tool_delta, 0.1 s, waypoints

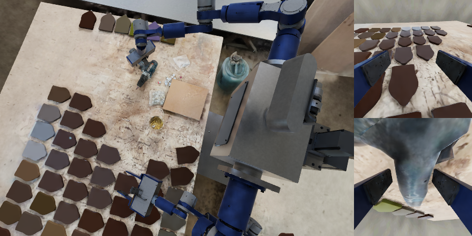R -214 977 554, -20 94 26, -78 1 -63, 73. L -244 884 -128, -86 38 35, 37 0 93, 86. Camera 1001, 0 98 20, 100 0 0

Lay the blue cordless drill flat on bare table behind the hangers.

R500501501500500501459 L500500500500500500500
